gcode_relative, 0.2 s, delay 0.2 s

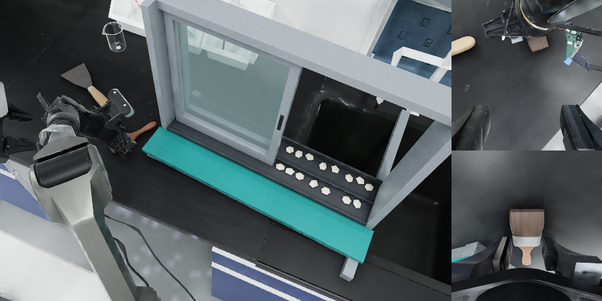R 377 -22 19, 45 -22 -87, 46 89 1, 35. L 240 109 143, 55 -42 -72, -70 -70 -12, 50. Camera -34 -440 817, 51 18 -84, 39 -92 4

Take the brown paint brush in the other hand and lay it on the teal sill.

T1 G91 G1 X-1.7 Y-2.3 Z20.5 A-0.6 B0.0 C1.6 S0.0
T2 G91 G1 X-0.1 Y0.1 Z-0.4 A0.0 B0.0 C0.0 S49.7
